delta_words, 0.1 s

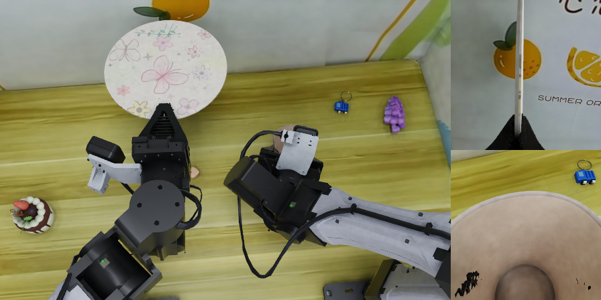R 122 766 290, 19 61 77, 97 1 -25, 65. L -85 545 271, -5 8 100, 0 -100 8, 3. Camera 834, 0 93 36, 100 0 0

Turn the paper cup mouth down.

R left 3 near 8 tipnear 15 ccw 2 tipleft 3 close 1 L right 0 close 3
